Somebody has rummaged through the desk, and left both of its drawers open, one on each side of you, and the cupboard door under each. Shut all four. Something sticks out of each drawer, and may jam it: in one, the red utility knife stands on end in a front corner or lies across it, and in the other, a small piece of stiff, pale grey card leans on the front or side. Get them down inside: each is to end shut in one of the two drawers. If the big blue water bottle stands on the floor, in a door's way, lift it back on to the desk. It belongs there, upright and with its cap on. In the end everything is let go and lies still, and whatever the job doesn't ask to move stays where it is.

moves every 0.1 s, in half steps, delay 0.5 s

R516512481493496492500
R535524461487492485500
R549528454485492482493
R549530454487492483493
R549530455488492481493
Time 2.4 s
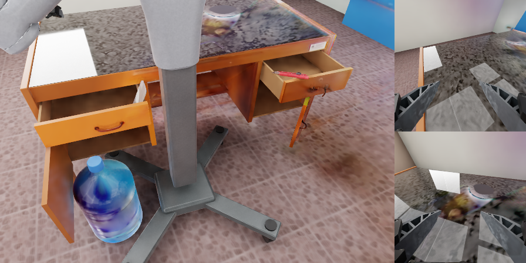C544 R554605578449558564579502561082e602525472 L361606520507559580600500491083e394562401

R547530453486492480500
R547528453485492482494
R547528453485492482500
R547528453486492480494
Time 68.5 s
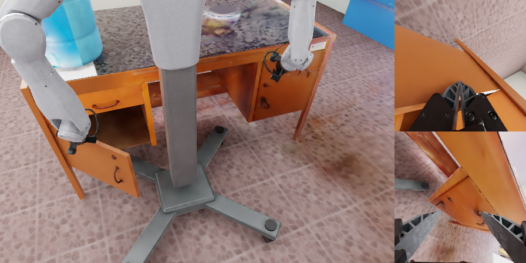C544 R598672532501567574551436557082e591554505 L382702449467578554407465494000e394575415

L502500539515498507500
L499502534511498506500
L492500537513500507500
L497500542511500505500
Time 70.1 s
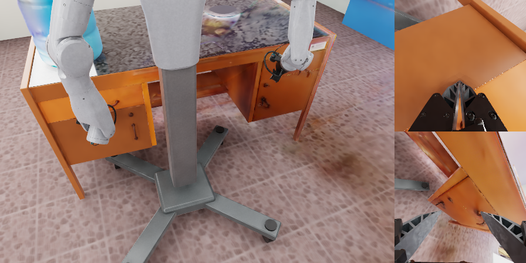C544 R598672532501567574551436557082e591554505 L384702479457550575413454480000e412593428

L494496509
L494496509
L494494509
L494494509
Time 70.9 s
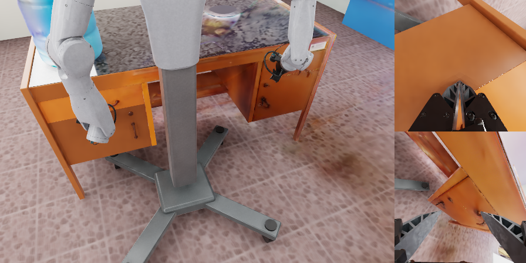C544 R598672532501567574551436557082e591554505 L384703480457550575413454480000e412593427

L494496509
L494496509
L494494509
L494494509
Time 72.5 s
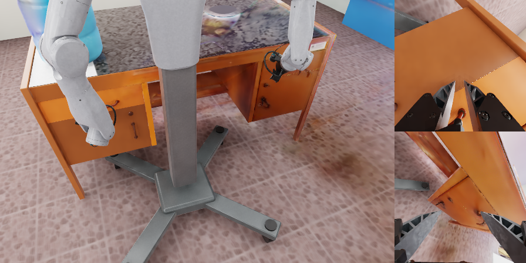C544 R598672532501567574551436557082e591554505 L387698472456548576414454479024e409589421

L509402467498500498523e428422482
L504442480500500498512e455454498
L502484490
hold
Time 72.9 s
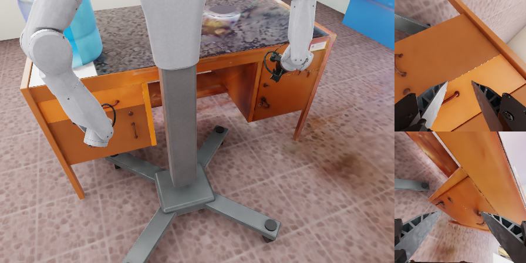C544 R598672532501567574551436557082e591554505 L390685464456548576414454479060e401580413

hold
hold
hold
hold
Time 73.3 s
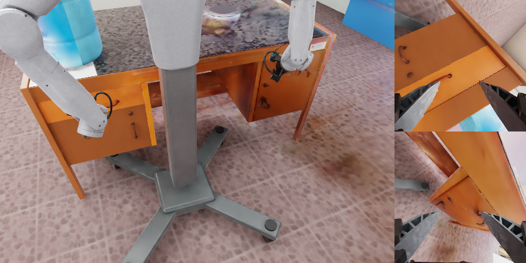C544 R598672532501567574551436557082e591554505 L391673460457549576413455480082e392570410

hold
hold
hold
hold
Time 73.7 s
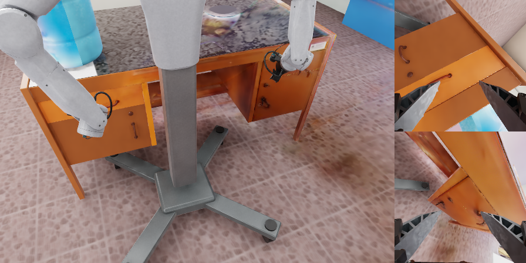C544 R598672532501567574551436557082e591554505 L391673460456549576413455479082e392570410

hold
hold
hold
hold
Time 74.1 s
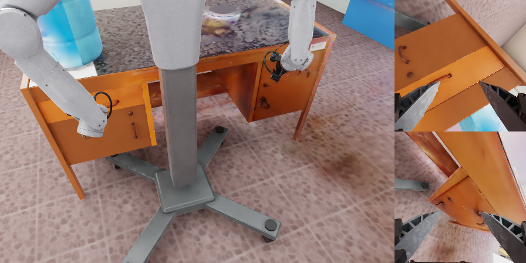C544 R598672532501567574551436557082e591554505 L391673460456549576413454479082e392570410

hold
hold
hold
hold
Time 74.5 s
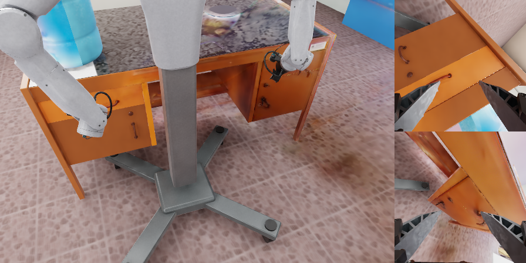C544 R598672532501567574551436557082e591554505 L391673460456549576413454479082e392570410

done
